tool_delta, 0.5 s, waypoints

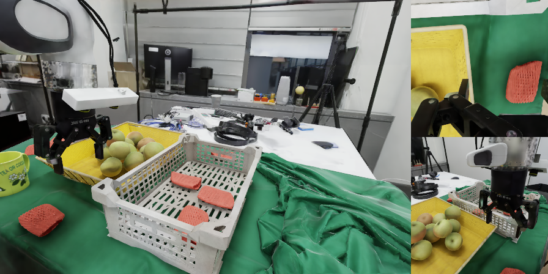R -264 226 397, -3 100 -4, -43 -5 -90, 87. Camera 357, 2 34 94, 100 -5 0

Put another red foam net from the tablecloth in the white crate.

R458544518505501506501
